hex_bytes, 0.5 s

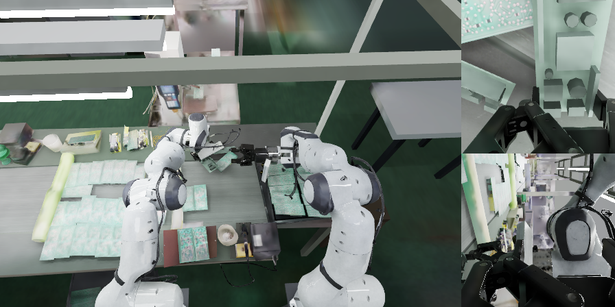R 4 1022 691, -100 1 0, -1 -100 0, 88. L -146 1238 822, 2 100 0, -82 2 -57, 58. Camera 1250, 0 82 57, 100 0 0

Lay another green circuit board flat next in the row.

9257F878A7FD7B880200084F83367F86581481CCEA
